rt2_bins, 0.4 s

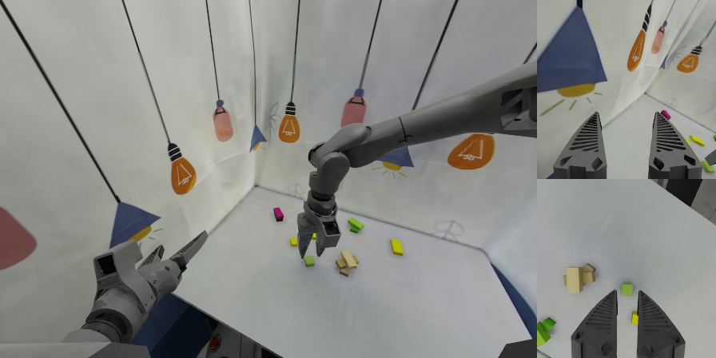R 259 -113 54, 0 1 -100, -13 99 1, 46. L 213 256 171, 93 -1 -38, 11 -95 30, 119. Base. Camera -117 24 588, 84 0 -55, -1 -100 -1

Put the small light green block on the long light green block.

0 128 128 124 128 128 128 153 128 128 128 128 128 128 2 128 128 128
